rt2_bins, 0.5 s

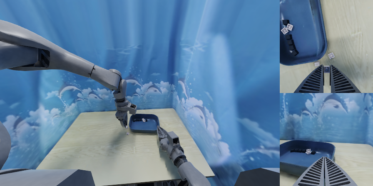R 270 -110 62, 94 22 -26, 23 -97 0, 0. L 282 142 79, 0 0 -100, -97 23 0, 17. Base. Camera -120 24 602, 86 1 -51, 0 -100 -1

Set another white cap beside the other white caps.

0 128 128 128 128 128 128 255 126 132 110 126 128 127 226 128 128 128
